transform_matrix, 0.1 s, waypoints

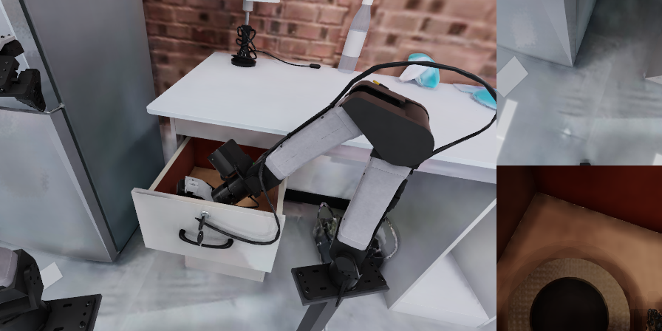R 167 26 -238, -1 73 -68, 100 0 -1, 72. L 276 346 16, 46 -2 -88, -2 -100 2, 94. Camera -244 4 248, 78 -20 -60, -19 -98 9
right matrix: 0.008 1.000 -0.008 0.167 0.684 0.000 0.729 0.026 0.729 -0.011 -0.684 -0.238; gripper: 0.072
left matrix: 0.885 -0.022 0.465 0.276 -0.012 -1.000 -0.025 0.346 0.465 0.016 -0.885 0.016; gripper: 0.094

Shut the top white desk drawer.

right matrix: 0.010 1.000 -0.009 0.168 0.681 0.000 0.732 0.029 0.732 -0.013 -0.681 -0.237
left matrix: 0.885 -0.022 0.465 0.271 -0.012 -1.000 -0.025 0.340 0.466 0.016 -0.885 0.014; gripper: 0.089
